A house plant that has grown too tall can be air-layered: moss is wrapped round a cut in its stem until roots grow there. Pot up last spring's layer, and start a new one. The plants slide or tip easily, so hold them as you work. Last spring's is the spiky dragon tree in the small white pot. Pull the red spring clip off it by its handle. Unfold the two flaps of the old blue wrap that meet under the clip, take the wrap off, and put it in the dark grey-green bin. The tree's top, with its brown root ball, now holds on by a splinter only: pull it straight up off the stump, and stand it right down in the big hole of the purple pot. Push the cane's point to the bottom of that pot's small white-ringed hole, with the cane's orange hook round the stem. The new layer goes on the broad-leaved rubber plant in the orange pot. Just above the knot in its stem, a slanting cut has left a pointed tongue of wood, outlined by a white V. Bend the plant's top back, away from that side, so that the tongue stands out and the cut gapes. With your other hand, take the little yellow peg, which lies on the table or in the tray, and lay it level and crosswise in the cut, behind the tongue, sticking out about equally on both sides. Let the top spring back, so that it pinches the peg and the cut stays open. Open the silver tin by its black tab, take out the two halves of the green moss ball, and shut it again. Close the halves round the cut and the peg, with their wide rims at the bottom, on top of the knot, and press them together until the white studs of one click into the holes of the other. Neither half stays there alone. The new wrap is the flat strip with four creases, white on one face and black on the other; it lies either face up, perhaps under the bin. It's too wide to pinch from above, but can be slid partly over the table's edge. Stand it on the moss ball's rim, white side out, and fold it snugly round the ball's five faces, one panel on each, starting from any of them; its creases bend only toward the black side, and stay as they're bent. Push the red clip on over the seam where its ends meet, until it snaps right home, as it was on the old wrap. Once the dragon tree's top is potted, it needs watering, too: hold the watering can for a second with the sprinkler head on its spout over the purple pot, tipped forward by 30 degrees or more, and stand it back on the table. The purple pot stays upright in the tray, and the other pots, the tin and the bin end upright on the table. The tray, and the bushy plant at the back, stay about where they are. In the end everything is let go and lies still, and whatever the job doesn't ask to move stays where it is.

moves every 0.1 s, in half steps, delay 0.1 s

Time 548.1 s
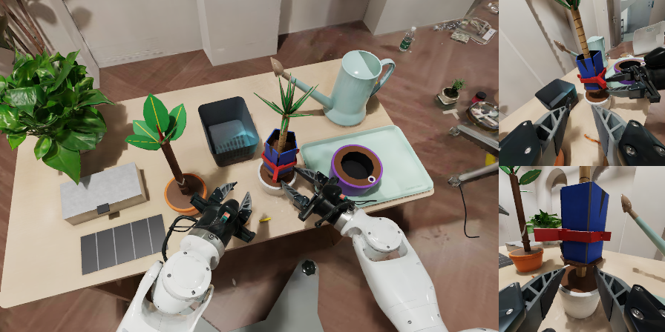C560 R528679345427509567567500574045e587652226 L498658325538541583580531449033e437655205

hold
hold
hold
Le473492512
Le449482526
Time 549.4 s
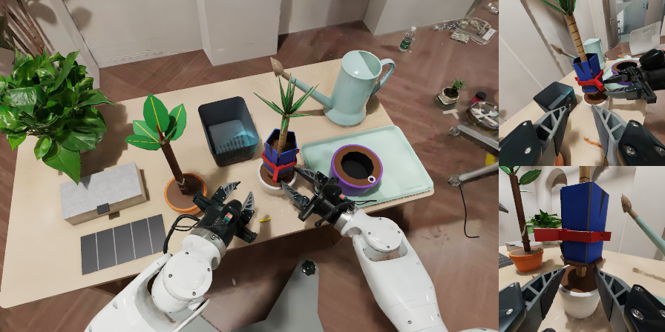C560 R528679345427509567567500574045e587652226 L500657325540540583579531447033e416643221

L488510499e444438559
L486510499e450434561
L484510501497496503500e454432560
L484510501497494503500e458428560
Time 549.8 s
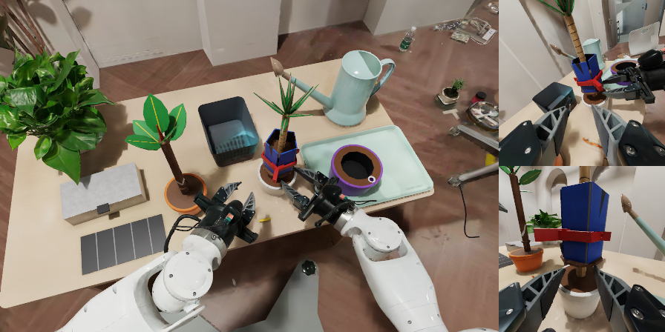C560 R528679345427509567567500574045e587652226 L500657325540540583579531447033e408635230

L484510501e464426562
L484510501
L481508502
L485508503
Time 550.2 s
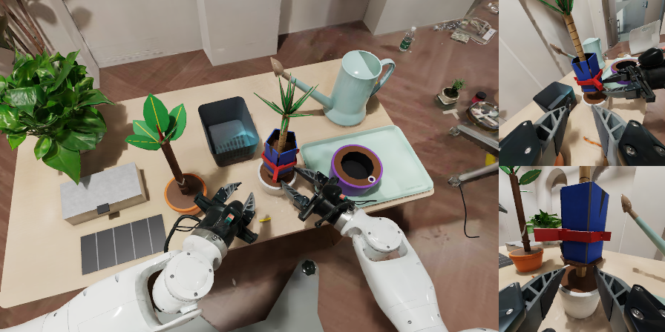C560 R528679345427509567567500574045e587652226 L500658325539541583579531447033e405628236

L489502504
L492502500
L494502501
hold
